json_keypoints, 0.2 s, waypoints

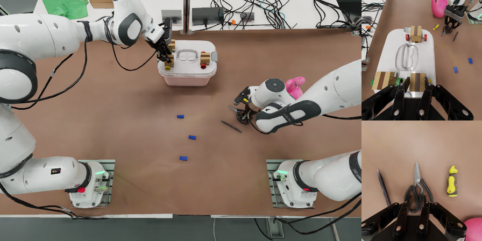R 326 -329 13, -1 0 -100, 72 -70 0, 33. L 592 107 211, -1 -42 -91, -100 3 0, 43. Camera -8 36 932, 32 1 -95, -1 -100 -1
{"right": {"points": [326.9, -328.5, 133.0, 306.6, -310.6, 13.1, 344.7, -347.5, 12.9]}, "left": {"points": [593.3, 157.1, 320.2, 560.3, 107.8, 211.2, 623.6, 106.0, 211.3]}}

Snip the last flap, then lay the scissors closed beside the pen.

{"right": {"points": [326.6, -329.5, 151.0, 307.0, -311.3, 31.0, 345.5, -348.6, 31.0]}, "left": {"points": [593.4, 157.5, 319.5, 550.5, 107.7, 211.1, 632.2, 105.0, 210.8]}}
